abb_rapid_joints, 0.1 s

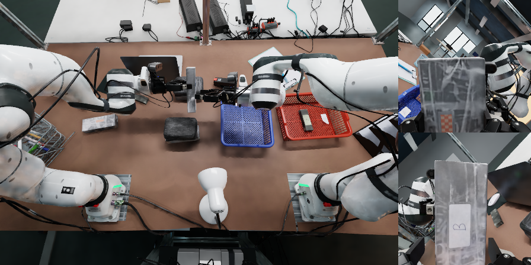R joints 39 13 7 -128 134 132 -109, 398 54 269, 18 97 -17, 67 -24 -70, 89. L joints -6 12 -18 -135 -107 105 105, 433 80 289, -1 -100 0, -70 0 71, 72. Camera -11 34 933, 32 2 -95, 0 -100 -2
T_ROB_R: MoveAbsJ [39.5,12.9,7.1,-127.9,134.0,131.7,-109.3], vmax, fine, tool0;
T_ROB_R: g_MoveTo 88.7;
T_ROB_L: MoveAbsJ [-5.7,12.5,-17.6,-134.6,-107.3,105.1,104.8], vmax, fine, tool0;
T_ROB_L: g_MoveTo 72.4;

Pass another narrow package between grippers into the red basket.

T_ROB_R: MoveAbsJ [39.7,17.7,6.9,-123.4,133.3,131.1,-110.2], vmax, fine, tool0;
T_ROB_R: g_MoveTo 88.8;
T_ROB_L: g_MoveTo 32.4;
